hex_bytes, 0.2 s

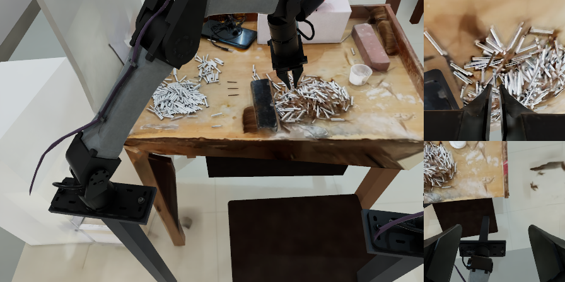R 434 238 452, 9 88 47, 99 -2 -15, 87. L 168 530 593, 25 95 20, 97 -24 -7, 10. Camera 558, -6 79 61, 100 7 0

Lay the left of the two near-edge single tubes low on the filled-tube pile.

8008008008008008000008108136BD7C2841804BC7
